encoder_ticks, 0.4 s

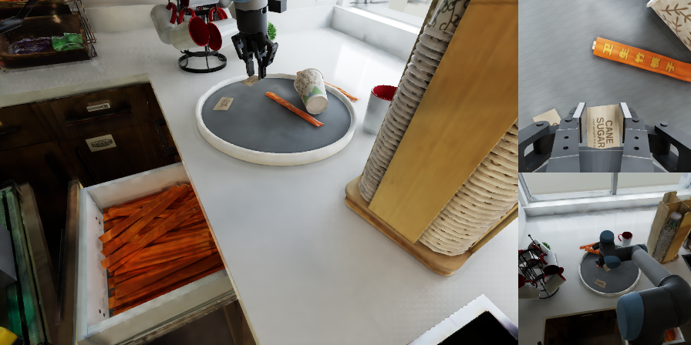R joints -189 -57 83 -123 -89 -22, 723 27 122, 12 1 -99, 22 -97 2, 30. Camera 284 -514 405, 47 55 -69, 77 -63 2
-101,1401,2993,652,1037,1799,30

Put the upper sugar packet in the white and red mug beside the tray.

-106,1397,2989,655,1040,1799,29
